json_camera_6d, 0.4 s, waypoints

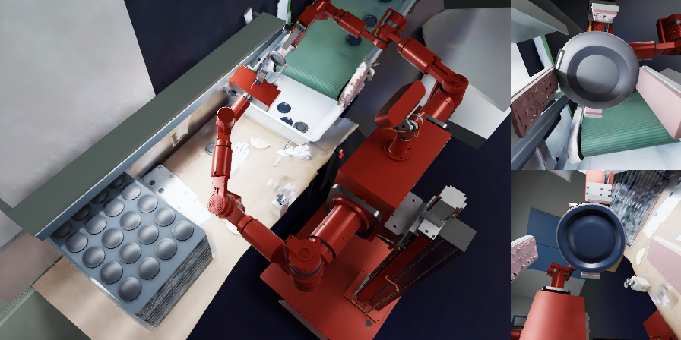R 91 -406 1255, -56 78 -28, -19 20 96, 94. L 70 -377 1245, 56 -78 28, 82 57 -6, 67. Camera 1281, 0 -53 -85
{"right": {"position": [0.091, -0.406, 1.255], "rotation": [-0.806, -0.590, -0.037, -0.194, 0.204, 0.960], "gripper": 0.094}, "left": {"position": [0.070, -0.377, 1.245], "rotation": [0.115, -0.265, -0.957, 0.822, 0.567, -0.059], "gripper": 0.067}}

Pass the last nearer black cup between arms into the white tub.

{"right": {"position": [0.078, -0.386, 1.246], "rotation": [-0.807, -0.589, -0.038, -0.193, 0.203, 0.960], "gripper": 0.094}, "left": {"position": [0.070, -0.377, 1.245], "rotation": [0.115, -0.265, -0.957, 0.822, 0.567, -0.058], "gripper": 0.055}}
